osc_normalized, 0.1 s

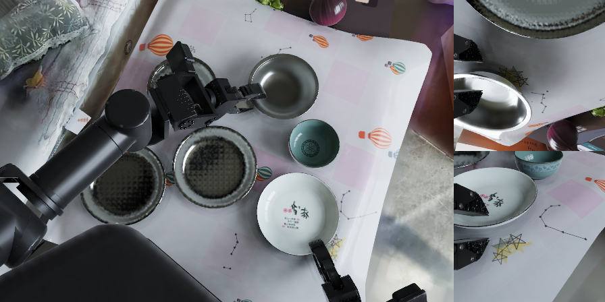R 260 -179 28, 56 39 -73, -48 -56 -67, 4. L 516 72 38, 54 -46 -70, 54 -45 72, 7. Camera 167 -12 902, 23 10 -97, 41 -91 0

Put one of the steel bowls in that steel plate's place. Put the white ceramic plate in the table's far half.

[0.000, 0.000, 0.000, 0.000, 0.000, 0.000, 1.00, 0.000, 0.000, 0.000, 0.000, 0.000, 0.000, 1.00]
